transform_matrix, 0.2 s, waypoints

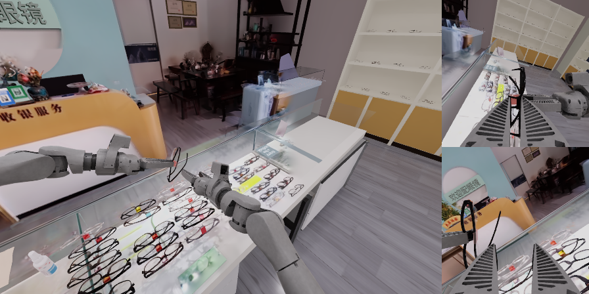R 623 141 146, 79 55 -28, 37 -79 -49, 74. L 608 225 211, 43 -82 -38, -78 -55 31, 17. Base. Camera 54 23 649, 84 0 -55, 0 -100 0
right matrix: 0.492 0.374 0.786 0.623 -0.281 -0.786 0.551 0.141 0.824 -0.492 -0.282 0.146; gripper: 0.074
left matrix: 0.461 -0.776 0.430 0.608 -0.160 -0.549 -0.820 0.225 0.873 0.310 -0.377 0.211; gripper: 0.017
base: 0.000 0.000 0.000

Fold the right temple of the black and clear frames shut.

right matrix: 0.491 0.373 0.787 0.625 -0.282 -0.787 0.549 0.145 0.824 -0.492 -0.281 0.162; gripper: 0.073
left matrix: 0.462 -0.776 0.430 0.608 -0.160 -0.549 -0.820 0.225 0.872 0.310 -0.378 0.211; gripper: 0.011
